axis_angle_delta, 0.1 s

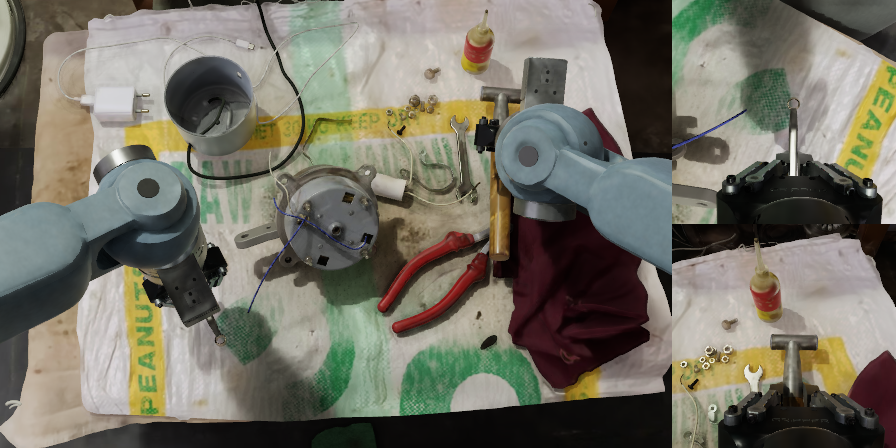R 558 -211 42, 46 -4 -89, -11 -99 -1, 22. L 357 166 15, -4 -1 -100, -45 89 0, 9. Camera 121 5 1045, 30 -1 -95, -2 -100 0

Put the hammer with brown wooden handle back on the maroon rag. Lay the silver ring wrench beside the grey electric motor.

right position: -0.1 -0.2 -1.7; rotation: -0.79 0.09 -0.61 0.3; gripper: 0.0
left position: 0.0 0.0 0.0; rotation: 0.31 -0.25 -0.92 0.2; gripper: 0.0
